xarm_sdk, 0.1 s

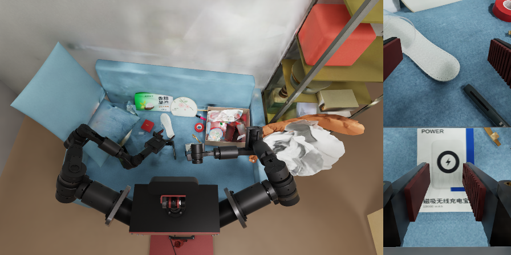R 376 -70 61, 49 6 -87, 16 -99 2, 35. L 496 95 89, 73 -42 -53, -50 -87 0, 85. Camera -178 -43 1491, 46 -1 -89, 0 -100 2
right.set_servo_cartesian([375.7, -70.2, 61.4, 178.6, -29.8, 9.7])
right.set_gripper_position(351)
left.set_servo_cartesian([495.6, 95.0, 89.1, 179.8, -57.9, -29.9])
left.set_gripper_position(840)

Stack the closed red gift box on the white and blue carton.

right.set_servo_cartesian([378.0, -70.2, 61.5, 178.6, -29.7, 9.8])
right.set_gripper_position(356)
left.set_gripper_position(850)
